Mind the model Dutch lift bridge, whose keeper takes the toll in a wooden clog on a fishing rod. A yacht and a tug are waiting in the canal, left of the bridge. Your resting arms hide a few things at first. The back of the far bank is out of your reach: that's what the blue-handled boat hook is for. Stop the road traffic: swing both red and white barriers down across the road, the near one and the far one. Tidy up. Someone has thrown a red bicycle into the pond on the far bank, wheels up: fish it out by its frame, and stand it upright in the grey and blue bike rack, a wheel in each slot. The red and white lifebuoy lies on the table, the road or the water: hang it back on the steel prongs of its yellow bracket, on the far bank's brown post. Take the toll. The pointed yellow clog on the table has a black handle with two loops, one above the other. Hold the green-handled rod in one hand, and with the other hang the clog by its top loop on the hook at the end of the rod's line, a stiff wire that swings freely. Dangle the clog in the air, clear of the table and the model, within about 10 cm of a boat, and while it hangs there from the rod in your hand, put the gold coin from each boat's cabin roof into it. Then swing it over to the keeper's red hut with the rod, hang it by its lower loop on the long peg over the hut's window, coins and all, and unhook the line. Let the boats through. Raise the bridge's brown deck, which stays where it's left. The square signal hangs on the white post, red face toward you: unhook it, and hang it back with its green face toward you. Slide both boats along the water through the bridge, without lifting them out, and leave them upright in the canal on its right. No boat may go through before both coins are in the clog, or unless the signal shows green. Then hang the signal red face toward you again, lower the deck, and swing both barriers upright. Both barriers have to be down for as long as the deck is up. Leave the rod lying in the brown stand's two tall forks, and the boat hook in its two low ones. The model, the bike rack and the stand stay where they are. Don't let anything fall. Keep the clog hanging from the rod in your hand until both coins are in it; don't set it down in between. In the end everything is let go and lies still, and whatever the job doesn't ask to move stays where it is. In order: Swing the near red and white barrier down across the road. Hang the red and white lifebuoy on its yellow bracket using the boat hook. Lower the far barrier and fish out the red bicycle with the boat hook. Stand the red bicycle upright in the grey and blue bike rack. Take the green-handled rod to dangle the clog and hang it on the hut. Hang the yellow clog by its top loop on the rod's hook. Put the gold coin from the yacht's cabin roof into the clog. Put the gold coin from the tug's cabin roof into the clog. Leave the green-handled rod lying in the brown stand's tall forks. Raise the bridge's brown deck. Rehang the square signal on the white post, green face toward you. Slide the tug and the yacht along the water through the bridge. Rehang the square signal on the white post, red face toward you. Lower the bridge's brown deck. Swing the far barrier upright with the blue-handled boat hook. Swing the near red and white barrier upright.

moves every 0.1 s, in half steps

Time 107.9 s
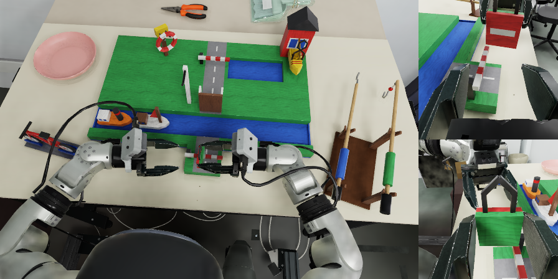C566 R493633303401509512512499599037e554625252 L481639304597521512512499401048e417623256

R496494524498542502490 L475474513512434495500
R493490533498552502490 L475474515512432495500
R490488539500558502490 L472476517512432497500
R490486541500560502490 L466480518510432499500
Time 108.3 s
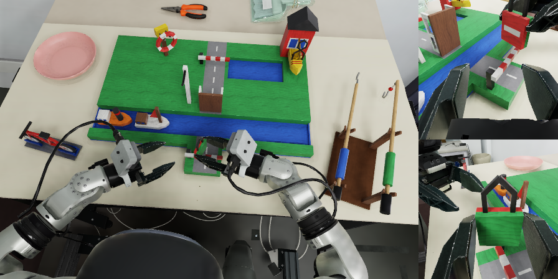C566 R493633309410509543543501590037e556627248 L476638306584519551552503414048e411620246

R487486546500562502490 L456484525504432502500
R485488548500562502490 L449492527500430504500e497508470
R483490554500562500490 L432504539489436507500e498506484
R484494556500562498490 L419514549481440510500
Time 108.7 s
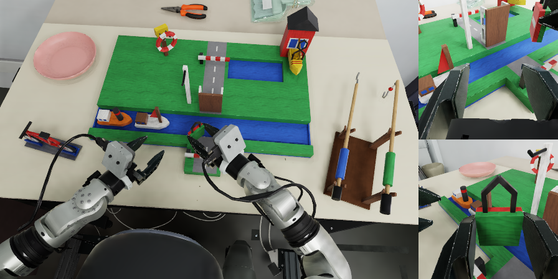C566 R491631318433508573574503567037e550632249 L467637311557522579581503441048e410620242

R480496558500562496490 L407522558473452513500
R480494558502562496490 L406530560467460511500
R482498558499560494490 L400534563463464512500
R486500556499558494490 L400536563463466510500
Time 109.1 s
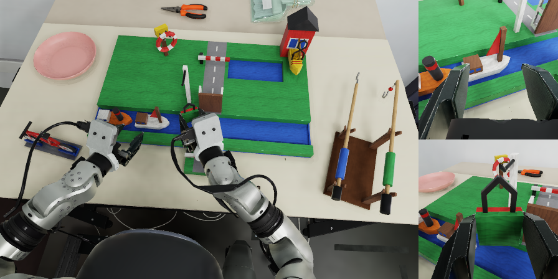C566 R488629328460508591592504540037e538636255 L454639320538537584591500459048e410617245

R486502544499544494490 L398538561461466510500
R489502533501534494490 L395544557461466510500
R494498517503518494490 L397546553459466510500
R492496505504506496490 L398548549459466510500
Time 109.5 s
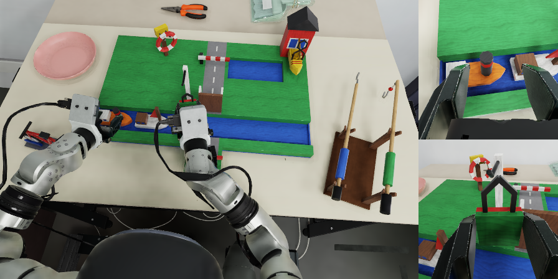C566 R487630334483510598599503517037e527635259 L437643333518556581598498479048e413615255

R490492497506498495490 L417544537465472510500
R490490497506498495490 L430542523471478509500
R487490495504498498490 L452528507483486508500
R485492495 L470516499491492507500
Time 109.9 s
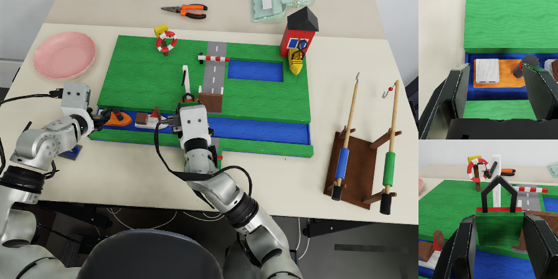C566 R487630335484510598599501516037e527635259 L429648338509567573599498490048e416614262

R488494497 L484508498496498504500
R492494497 L486504499
R496496498 L488502499
L490498501
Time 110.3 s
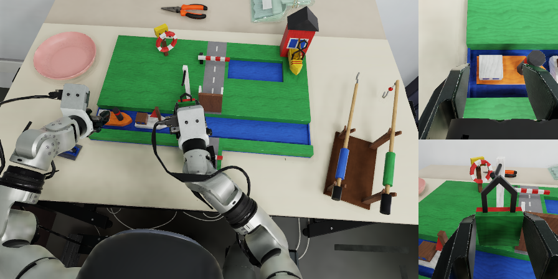C566 R487629334483509598599501517037e527635259 L428649338508569572599499490048e416614262

L492498501
L494498501
L496498500
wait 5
R498500516 L501514510500500500493
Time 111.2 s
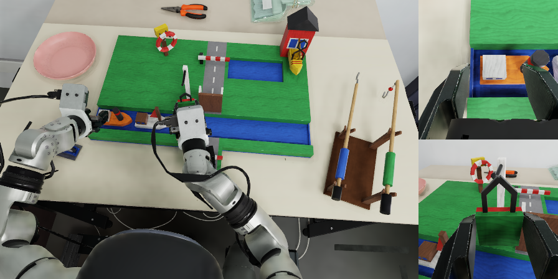C566 R486629334483509598598500517037e526635260 L427649338507569572600500490046e417614263

R495498531 L502530522500500500493
R497502545 L504540524
R501506546500502500490 L504544516
R501508546 L501538508
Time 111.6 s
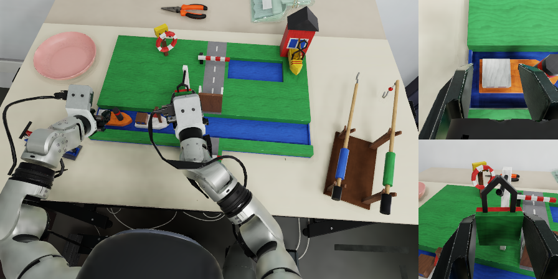C566 R484628341482508598598500518037e524632263 L427655341507569572600500491041e419616265

R503510544 L503532506
R503518528 L502520502
R507528513 L504514500
R507520505 L504510498
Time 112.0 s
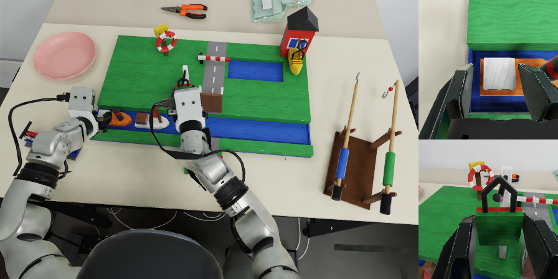C566 R485630345483508598599501517037e522630265 L427657342506568573600500491041e420617265

R502514502 L506508497
R502508500 L506508497
R502506500 L508506497
R502506500 L506504499
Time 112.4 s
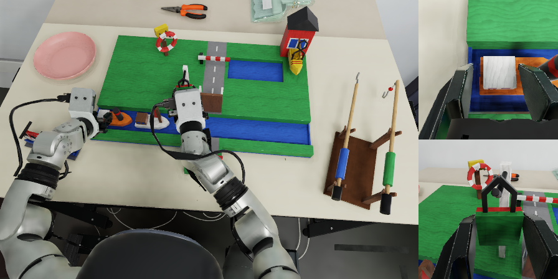C566 R485631345483508598599501517037e522630265 L427657341506568573600500491041e420618265

R502506500 L506502499
R502506500
R502504500
hold
